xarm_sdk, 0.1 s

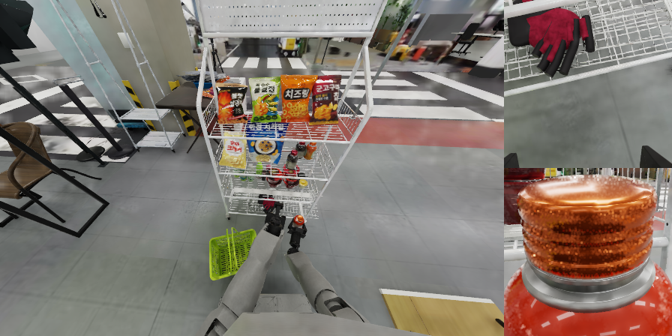R 547 -245 -507, 94 -34 8, -34 -94 1, 64. L 530 -80 -408, 64 -19 -75, -31 -95 -2, 61. Base. Camera 159 61 422, 68 0 -73, 0 -100 0
right.set_servo_cartesian([547.0, -244.8, -507.3, 7.8, -85.6, 152.1])
right.set_gripper_position(609)
left.set_servo_cartesian([530.4, -79.7, -407.8, -178.6, -41.6, -18.8])
left.set_gripper_position(580)
base.move(0.0, 0.0, 0.0)

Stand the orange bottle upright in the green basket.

right.set_servo_cartesian([539.7, -243.4, -523.9, 12.2, -86.0, 146.7])
right.set_gripper_position(231)
left.set_servo_cartesian([526.5, -93.5, -414.2, -179.4, -41.3, -18.9])
left.set_gripper_position(590)
